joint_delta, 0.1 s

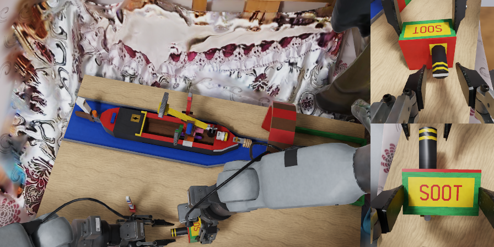R joints 56 77 -110 113 87 -25 -13, 317 38 188, -4 25 -97, 99 16 0, 76. L joints -33 -17 116 -114 -50 -22 22, 292 98 185, 13 -86 -50, -99 -16 1, 35. Camera 106 59 1290, 40 1 -92, 3 -100 0

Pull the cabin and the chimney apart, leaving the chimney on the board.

R500500500500500500500459 L507488497502498497488499
